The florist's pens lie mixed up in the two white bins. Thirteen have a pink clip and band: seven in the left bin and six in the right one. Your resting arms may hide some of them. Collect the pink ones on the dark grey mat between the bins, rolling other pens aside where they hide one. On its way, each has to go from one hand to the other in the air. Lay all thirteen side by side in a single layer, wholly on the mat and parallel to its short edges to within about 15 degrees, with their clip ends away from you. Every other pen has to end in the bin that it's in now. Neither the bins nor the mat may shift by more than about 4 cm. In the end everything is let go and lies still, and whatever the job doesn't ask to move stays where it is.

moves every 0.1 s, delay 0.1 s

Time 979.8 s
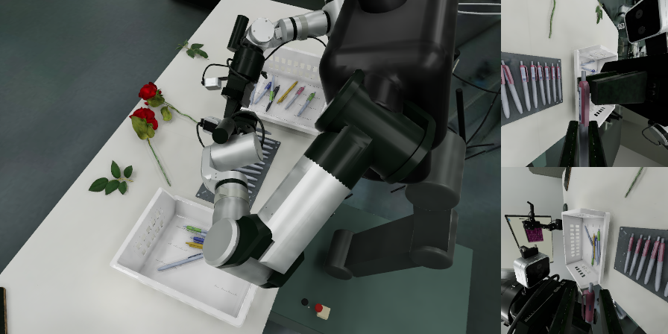C557 R484694417468553421520585549025e566657484 L497695413512558581523419555009e497643302

R503499503500500500495
R503499503
R502499503
R502499503
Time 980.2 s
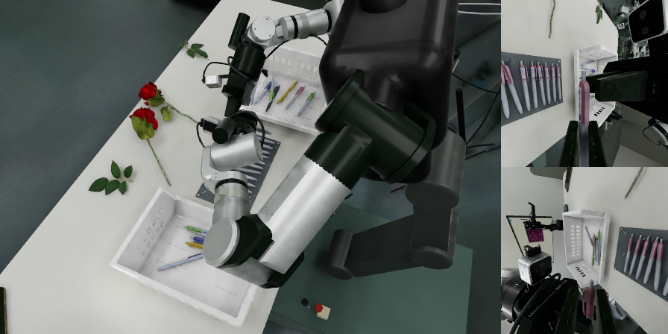C557 R485693418468552421520585548019e566657485 L497695413512558581523419555009e497643302

R503498503
R503498503
R503499503
R502499502
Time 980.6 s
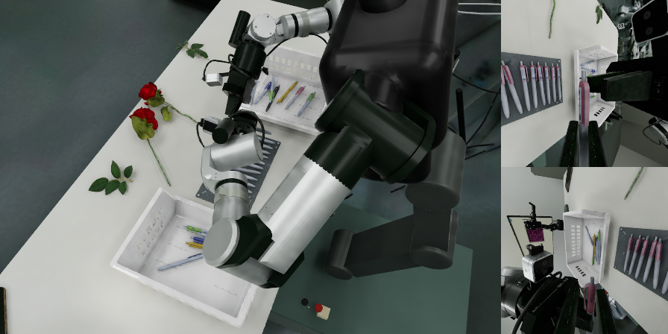C557 R485692419468552421520585548019e567656485 L497695413512558581523419555009e497643302

R502499502
R503499503
R503499503
R502500502
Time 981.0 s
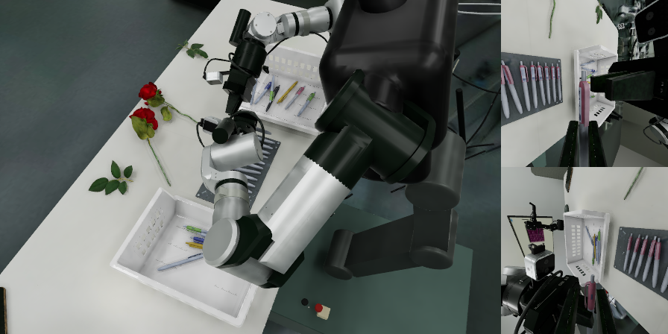C557 R486691420468552421520585548019e567656486 L497695413512558581523419555009e497643302

hold
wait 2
R502502501501500498500e499499501
R502506503501501496500e501499501
R504511507502503494500e503500501
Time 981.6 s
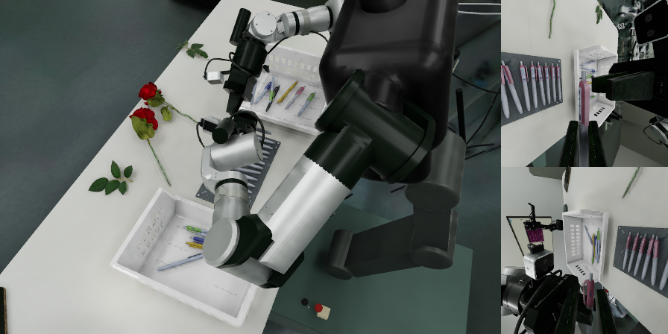C557 R486691421468553421522585548019e567656486 L497695413512558581523419555009e497643302

R506517511503506491500e506500501
R508521514503509488500e508501501
R510525517504510486500e509501501
R513528520504512485500e510500502
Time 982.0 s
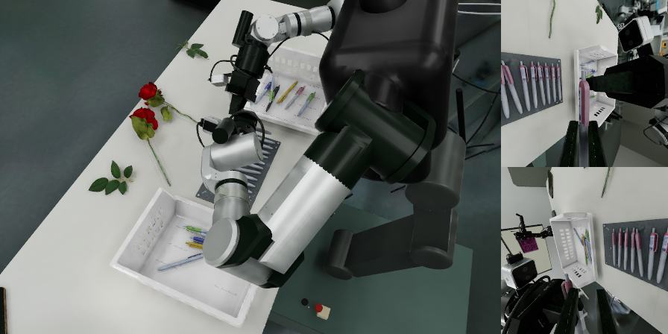C557 R488698425469561427539578548019e569656487 L497695413512558581523419555009e497643302

R514531524505514483500e512500502
R517534527506515481500e512500502
R520534528506517481500e513500502
R522534531506519481500e515499502
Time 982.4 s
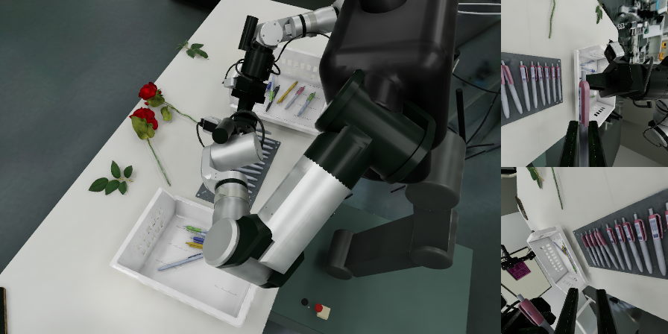C557 R494711435471573438567561542019e574656487 L497695413512558581523419555009e497643302

R525534532507520481500e515499502
R526534535508521481500e515499502
R529532535508522482500e515499502
R530530536508522483500e515498502
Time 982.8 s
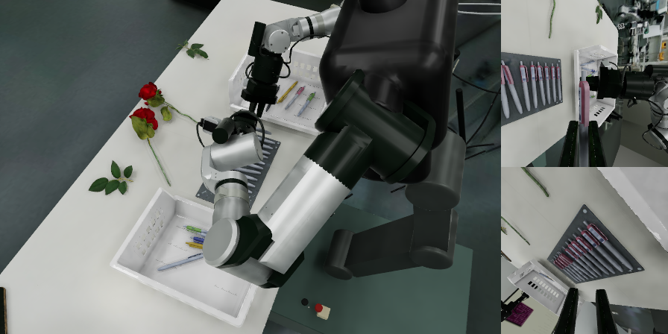C557 R504725449477586455591536522019e580656488 L497695413512558581523419555009e497643302

R531528536509522484500e514498501
R531526536509523485500e513498501
R532523534509522486500e513498501
R532521534510521488500e512498501
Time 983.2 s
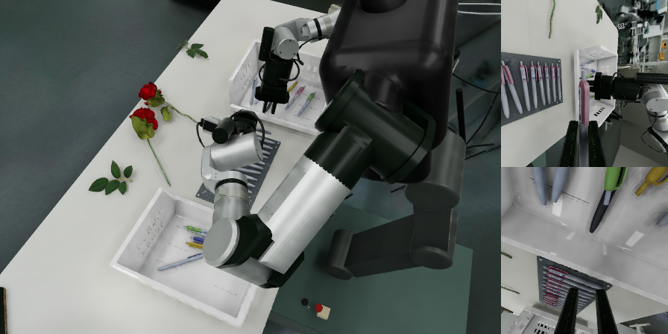C557 R516736463485595472599513492019e585655489 L497695413512558581523419555009e497643302

R530517532510520490500e512497501
R529515530509518490500e511497501
R527512526508516492500e509498500
R524510524508515494500e509498500
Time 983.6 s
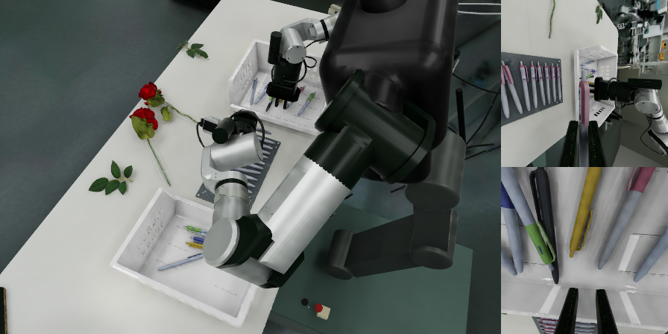C557 R528742476494599489594502465019e590654489 L497695413512558581523419555009e497643302

R521508520507513495500e507498501
R516505516506510496500e505498501
R513504512504507497500e504499500
R508503507502504498500e502500500
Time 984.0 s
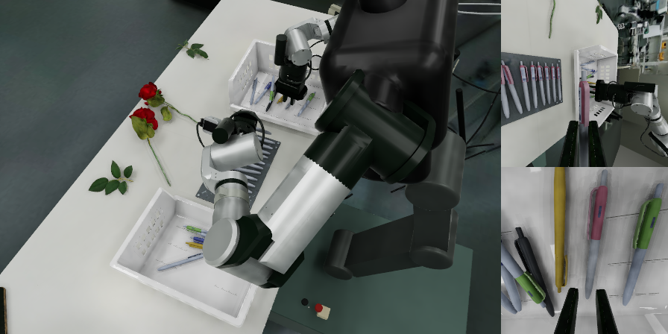C557 R535745483499600498586500449019e593653489 L497695413512558581523419555009e497643302

R504502504e500500500
R502501502
R501500502
R501500502
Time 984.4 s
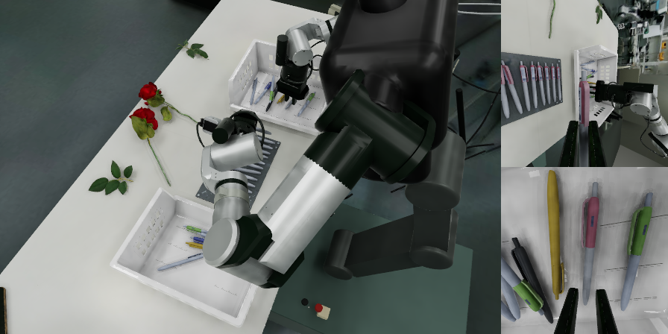C557 R536745485500600499585500447019e593653489 L497695413512558581523419555009e497643302

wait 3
L500510499497500500491e499502503
L501537494488501501491e496507513
L504568486476503502491e492512526
L500587475467504505491e488513537
L489589465462504511491e486511544
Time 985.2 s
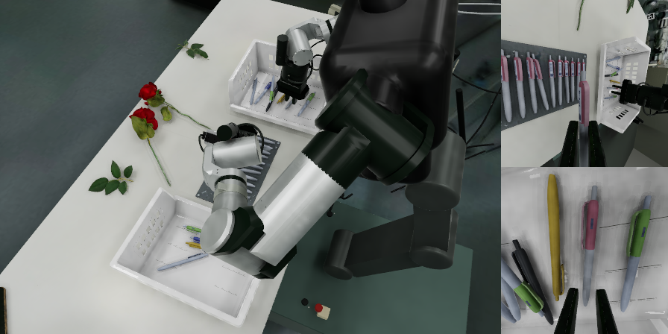C557 R536746485500600500585500447019e593653489 L497716408511577563526436573009e495646309

L475578457462503517491e487508546
L463557459467502521491e490504543
L460535466474502520491e493502536
L471516481484502514491e496500523
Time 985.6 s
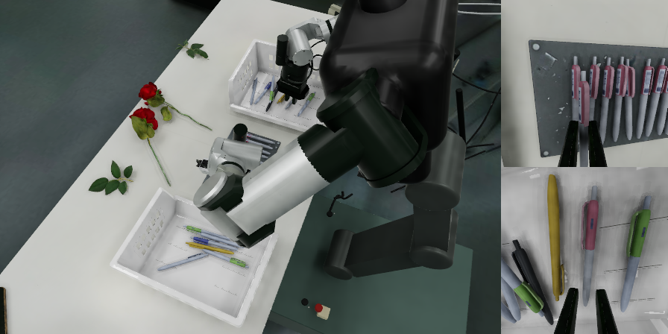C557 R536746485500600500585500447019e593653489 L484744391489598517536488592009e490649326

L488505494494501506491e498500510
hold
hold
hold
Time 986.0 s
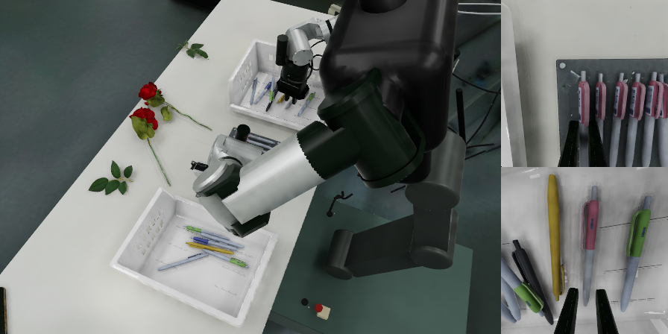C557 R536746485500600500585500447019e593653489 L479747388481598508538500593009e490649331

hold
R500504500500501500500 L502504499
R500508500500503500500 L502507498
R499510498500503500500 L504508498
R499508498500502500500 L504507498
R498504498499501501482 L503505499500500500514
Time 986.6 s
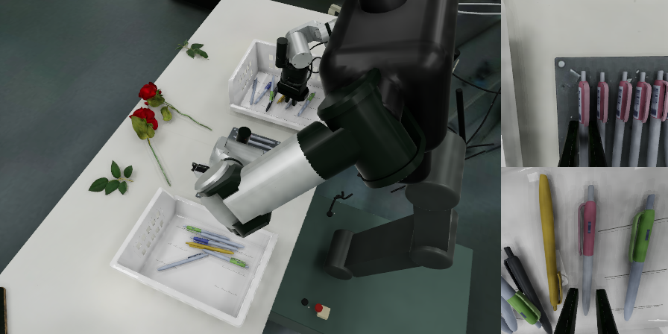C557 R537748485501600501583500444019e593654488 L480749387480598508538500592009e490650331

R498501499499501501482 L502502499500500500506
R499500498500501500491 L502501499
R499500498500500500492
R499500498499499500492
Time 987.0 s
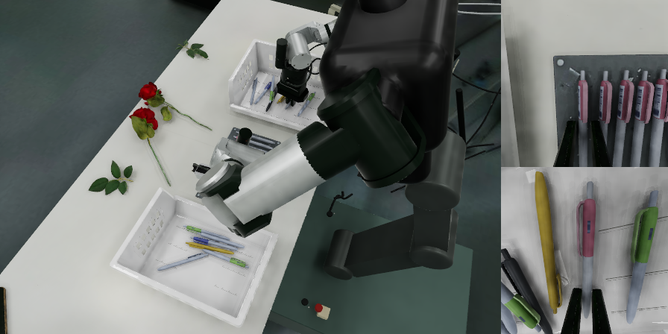C557 R537749486500600501582500443010e592655488 L480750387480598508538500592016e491650331

R499500498
hold
R500494500 L500496499
R500488500 L500492500
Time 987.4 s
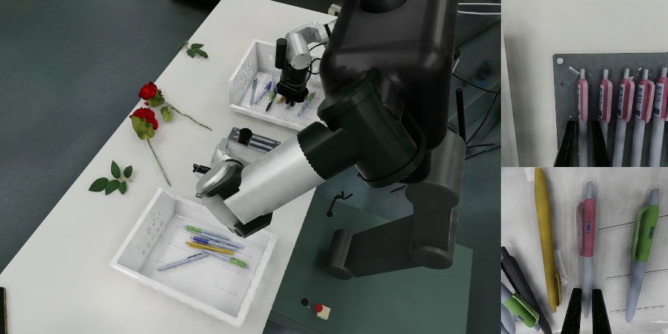C557 R536749485500600500583500444010e592654488 L480750387481598508538500592015e491650331

R500485501 L499490500
R500487501 L498489501
R501493500 L498492501500499500530
R501497500 L498495501500500500530
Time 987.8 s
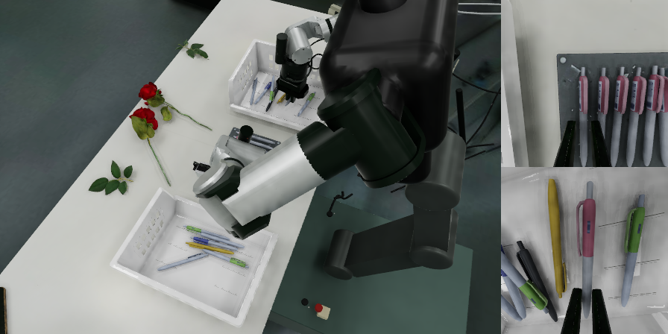C557 R536744485500600500583500444010e593652489 L481746387481598508538500592022e490649330

L498496500500500500517
L498496500
L498497501
L498498501
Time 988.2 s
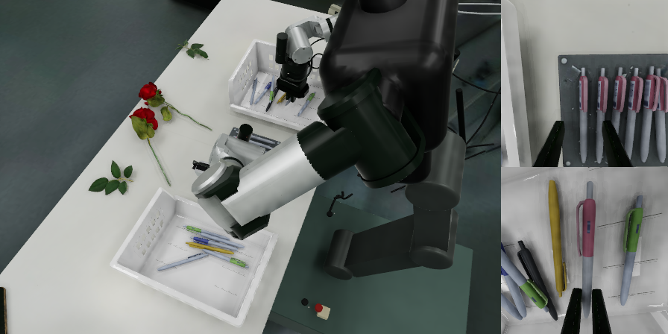C557 R536744485500600500583500444010e594652490 L481745387481598508538500592044e489648329

L498498500
L498498500
L498499501
hold
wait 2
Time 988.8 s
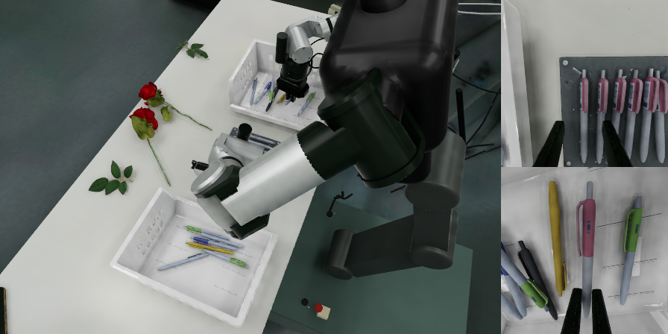C557 R536743485500600500583500444010e594652490 L480745387481598508538500593044e489648329

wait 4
L504499502501500498500e501501498
L515495510506500493500e503502493
L527488520512499486500e505503486
L531477529518499482500e508504480
L528464537523499482500e510504475
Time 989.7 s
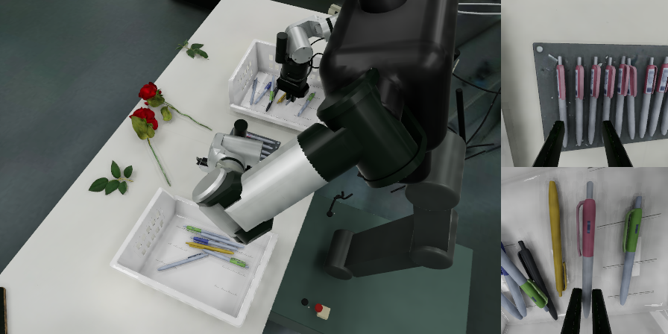C557 R536743485500600500583500444010e594652490 L488741394495598520537483591044e490649325

L520452539527498484500e512503473
L508441538530497487500e513501471
L497434531530496492500e513499471
L488434523527495496500e513498473
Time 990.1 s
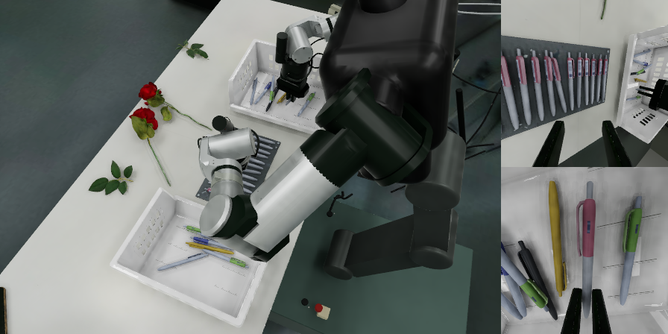C557 R536743485500600500583500444010e594652490 L495722409514584553529445578044e494650316

L485441514523495498500e511498478
L485454508517496500500e509497482
L491473502510497501500e506498489
L496489500504498501500e503499494
